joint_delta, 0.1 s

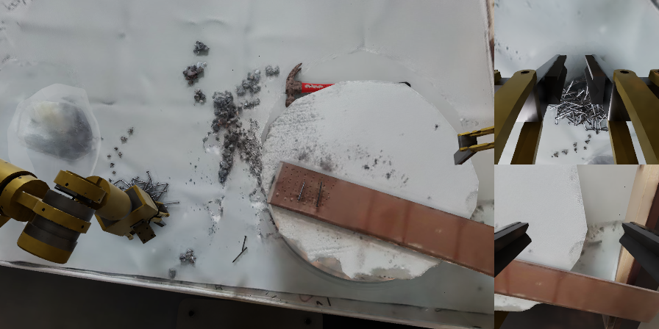R joints -47 40 87 -99 57 135 28, 432 -468 164, 0 1 -100, -1 -100 -1, 91. L joints 23 77 -6 -112 -66 104 33, 302 196 53, 9 3 -100, -59 81 -2, 21. Camera 123 -70 896, 36 8 -93, 6 -100 -6

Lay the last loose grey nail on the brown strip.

L519470508452509514448501
